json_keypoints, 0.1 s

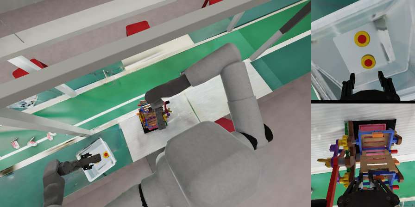R 322 -1 166, 4 -1 -100, 13 99 0, 13. L 230 506 74, 0 -12 -99, -99 14 -2, 57. Camera 129 95 1014, 26 -13 -96, -45 -89 0
{"right": {"points": [316.7, 0.3, 285.6, 319.3, -17.0, 165.7, 323.7, 15.8, 165.7]}, "left": {"points": [229.9, 520.8, 192.9, 192.5, 511.3, 73.0, 268.3, 500.7, 74.7]}}

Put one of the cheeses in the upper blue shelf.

{"right": {"points": [316.7, 0.2, 285.6, 319.2, -17.2, 165.7, 323.5, 15.7, 165.6]}, "left": {"points": [224.9, 516.1, 168.9, 186.5, 506.4, 49.3, 262.7, 495.8, 50.4]}}
